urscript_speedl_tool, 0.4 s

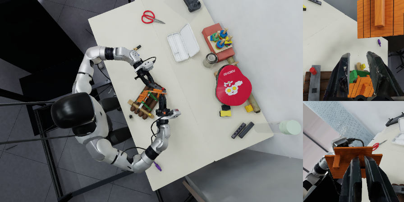R 53 790 172, -3 -12 99, 69 71 11, 7. L 0 843 245, 57 23 -79, -67 -42 -61, 24. Camera 1040, 0 98 19, 100 0 0

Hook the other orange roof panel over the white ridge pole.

speedl(in_tool([-0.041, 0.047, -0.009, -0.43, 0.11, 0.25]), a=5) # right
rq_move(255) # right
speedl(in_tool([-0.023, 0.037, -0.009, 0.56, -0.11, 0.32]), a=5) # left
rq_move(178) # left
